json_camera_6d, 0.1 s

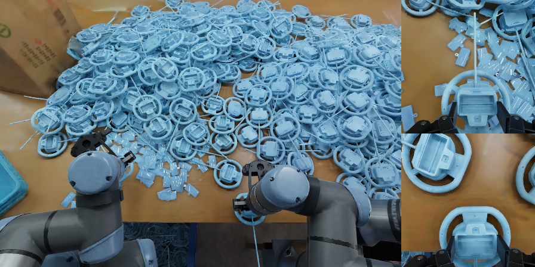R 160 231 674, 0 44 90, 100 -4 2, 59. L -265 111 671, -24 15 96, 77 -57 28, 58. Camera 750, 0 -45 -89
{"right": {"position": [0.160, 0.231, 0.674], "rotation": [-0.046, -0.895, 0.443, 0.999, -0.044, 0.017], "gripper": 0.059}, "left": {"position": [-0.265, 0.111, 0.671], "rotation": [-0.590, -0.807, -0.027, 0.770, -0.572, 0.282], "gripper": 0.058}}

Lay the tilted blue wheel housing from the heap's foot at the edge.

{"right": {"position": [0.162, 0.233, 0.675], "rotation": [-0.013, -0.896, 0.444, 1.000, -0.014, 0.001], "gripper": 0.019}, "left": {"position": [-0.249, 0.113, 0.656], "rotation": [-0.668, -0.741, -0.068, 0.689, -0.651, 0.319], "gripper": 0.018}}
